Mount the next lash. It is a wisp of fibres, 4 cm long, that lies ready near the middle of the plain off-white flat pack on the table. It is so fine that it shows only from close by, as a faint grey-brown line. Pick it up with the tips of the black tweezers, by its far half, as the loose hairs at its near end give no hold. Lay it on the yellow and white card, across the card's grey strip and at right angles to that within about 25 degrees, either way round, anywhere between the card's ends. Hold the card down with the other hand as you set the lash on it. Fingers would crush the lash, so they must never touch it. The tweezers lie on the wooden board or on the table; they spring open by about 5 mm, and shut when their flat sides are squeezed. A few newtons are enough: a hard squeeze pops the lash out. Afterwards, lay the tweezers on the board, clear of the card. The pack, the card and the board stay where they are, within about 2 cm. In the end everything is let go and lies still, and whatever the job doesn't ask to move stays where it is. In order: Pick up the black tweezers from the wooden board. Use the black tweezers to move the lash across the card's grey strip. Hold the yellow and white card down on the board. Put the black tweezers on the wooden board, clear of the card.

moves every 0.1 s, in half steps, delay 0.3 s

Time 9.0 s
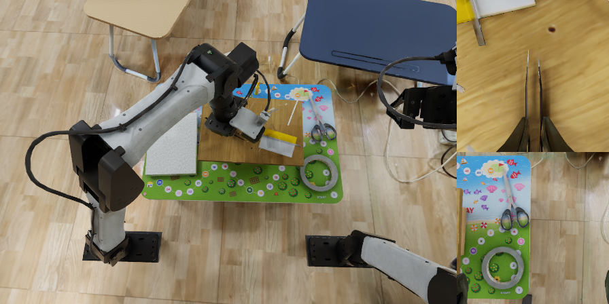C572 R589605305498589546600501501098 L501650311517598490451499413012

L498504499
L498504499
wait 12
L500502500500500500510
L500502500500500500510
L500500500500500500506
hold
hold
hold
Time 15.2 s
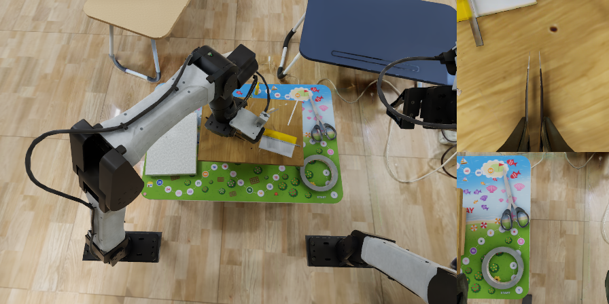C572 R589605305498589546600501501098 L501651311518598489451499413012

L501498506
L502498504
hold
hold
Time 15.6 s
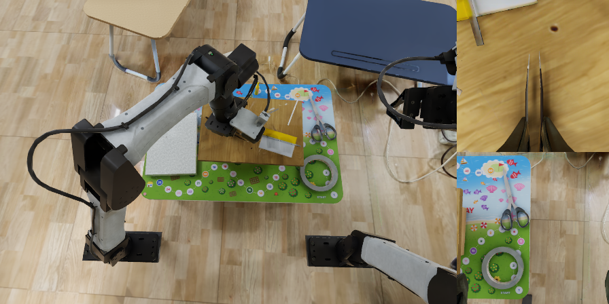C572 R589605305498589546600501501098 L501651312517598489451499413012

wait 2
L502488501
L502480501
L500470500
L497470495
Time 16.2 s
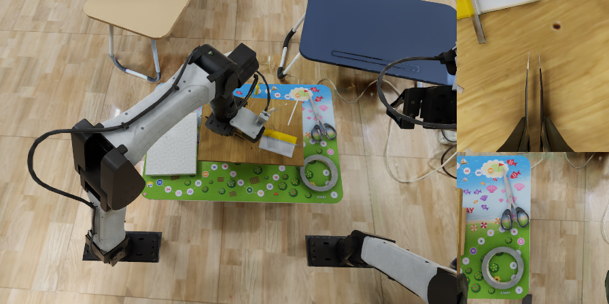C572 R589605305498589546600501501098 L501651312517598490451499413012

L493470492
L492474491495500503500
L492484491495500503500
L493494489495500503500
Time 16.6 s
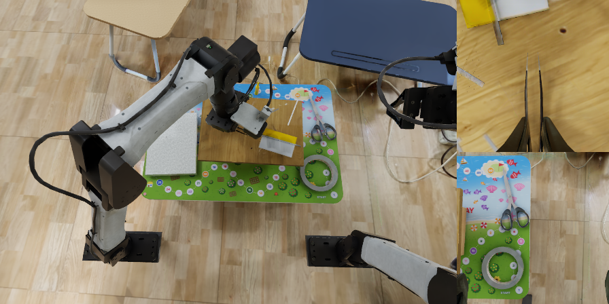C572 R589605305498589546600501501098 L502646313519598492451502413012

L492500488495500503500
L495502491
L497500495
L497502495
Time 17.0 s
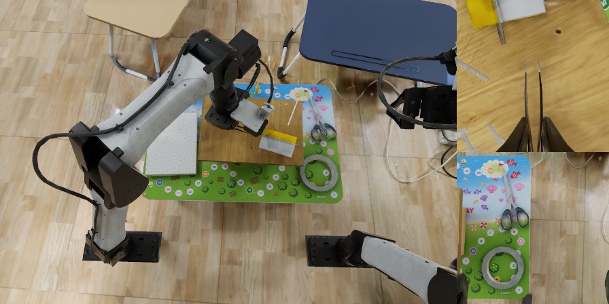C572 R589605305498589546600501501098 L502643313518598491451501413012

L498500496
hold
hold
hold
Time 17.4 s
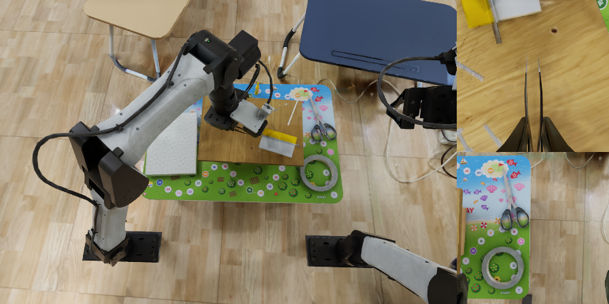C572 R589605305498589546600501501098 L502643312517598491451500413012

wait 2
L501514498
L501526498
L500526500
L502522501
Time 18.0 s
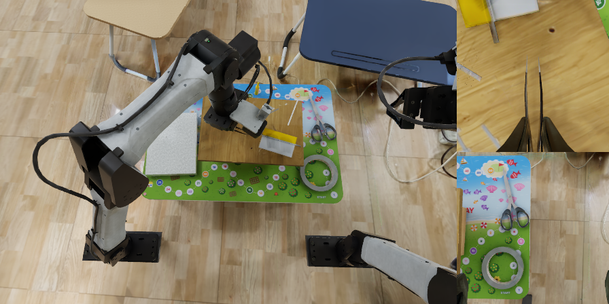C572 R589605305498589546600501501098 L501643312517598490451499413012

L505514504504502495500
L505514504
L503512503
L502516501
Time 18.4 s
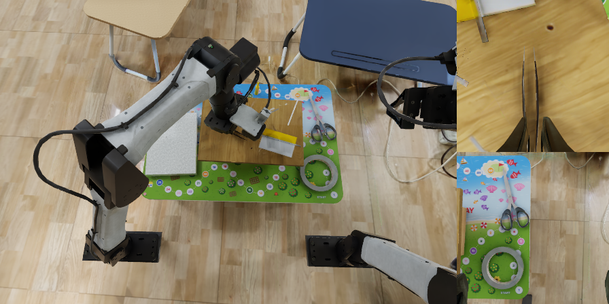C572 R589605305498589546600501501098 L501648312515598488451497413012

L502516501
L502516501
L502516501501502498509
L502516501501502498509
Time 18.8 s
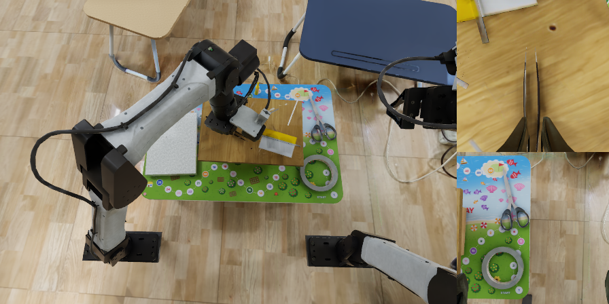C572 R589605305498589546600501501098 L501649312516598489451498413012

L502514501501502498505
L503516503
L503514503
L502516504
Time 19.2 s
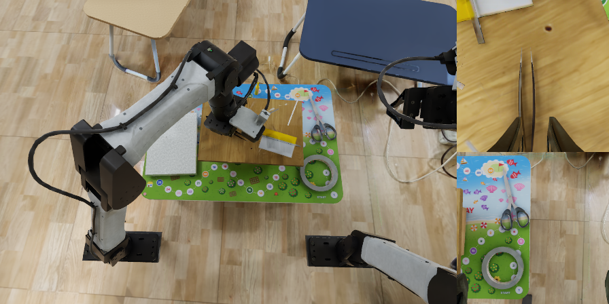C572 R589605305498589546600501501098 L501649311516598488451498413020

L498516506
L494516508
L494516508
L494516508
L494516508502500501491
L494516508502500501491
L495516506502502501494
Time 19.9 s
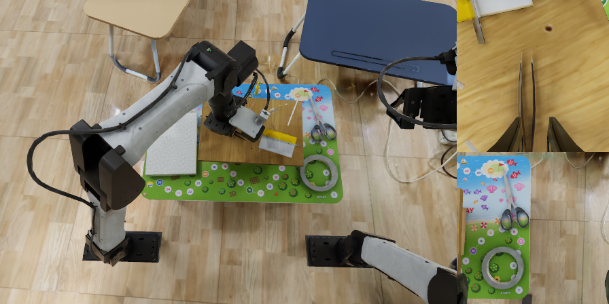C572 R589605305498589546600501501098 L501649311517598488452498413020

L492516504
L493514502
L493516502
L493516502
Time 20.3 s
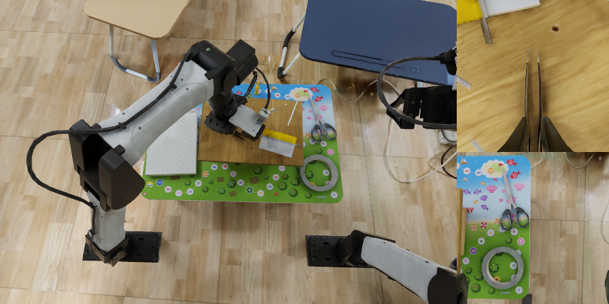C572 R589605305498589546600501501098 L501649312518598489452500412011

L493516502
L493514502
L493514502
L493516502
L493514502
L493508505
L496502505
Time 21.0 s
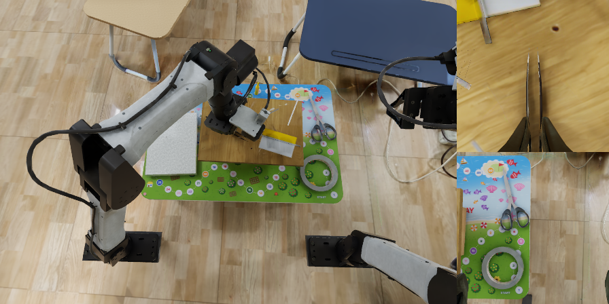C572 R589605305498589546600501501098 L501649312518598489451499413010

L497500503
hold
hold
hold
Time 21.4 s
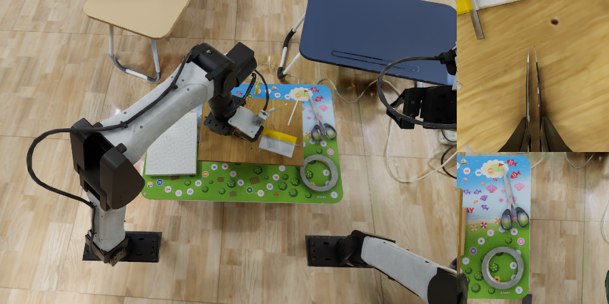C572 R589605305498589546600501501098 L500651312517598489451499413010

L500498500500498500510
L500498500500498500510
L495498503500500500506
L491498505
L485498509
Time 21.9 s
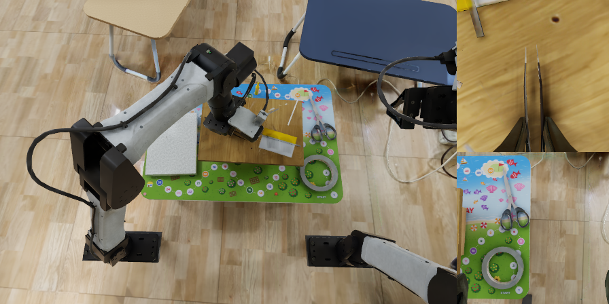C572 R589605305498589546600501501098 L500651312517598489451499413017

L483498509
L485498506
L490498502
L493498499
